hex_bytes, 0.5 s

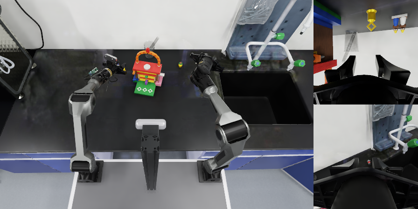R 269 696 666, 39 41 83, 88 10 -47, 30. L -210 927 830, 43 35 83, -89 0 46, 40. Camera 1038, 2 87 50, 100 -2 0

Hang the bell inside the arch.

800800800800800800A5AA5284E9527DC8A57B88B1
